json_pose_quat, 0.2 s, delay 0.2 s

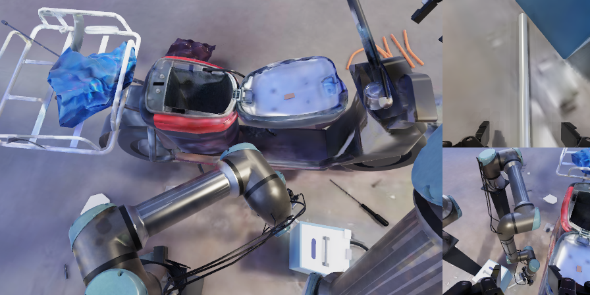R 538 -238 1036, -36 46 -81, 86 50 -10, 62. L 429 -109 18, -16 -22 -96, -82 57 0, 87. Camera 93 28 1397, 41 16 -90, 17 -98 -9
{"right": {"position": [0.538, -0.238, 1.036], "rotation": [0.286, -0.489, -0.816, -0.110], "gripper": 0.062}, "left": {"position": [0.429, -0.109, 0.018], "rotation": [0.122, 0.458, -0.878, 0.063], "gripper": 0.087}}

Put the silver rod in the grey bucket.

{"right": {"position": [0.538, -0.237, 1.037]}, "left": {"position": [0.427, -0.110, 0.016], "gripper": 0.084}}
